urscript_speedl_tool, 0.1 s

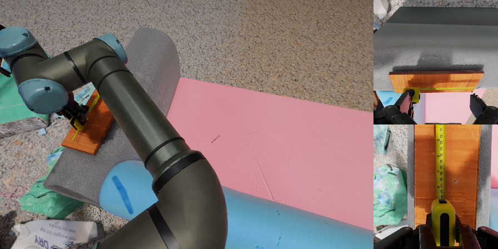R -362 607 345, -1 100 -4, 97 0 -23, 31. L -530 490 484, 60 79 -15, 24 1 97, 87. Camera 1024, 0 88 48, 100 0 0

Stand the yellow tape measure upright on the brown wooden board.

speedl(in_tool([0.000, 0.000, 0.000, 0.00, 0.00, 0.00]), a=5) # right
rq_move(255) # right
speedl(in_tool([0.000, 0.000, 0.000, 0.00, 0.00, 0.00]), a=5) # left
rq_move(1) # left
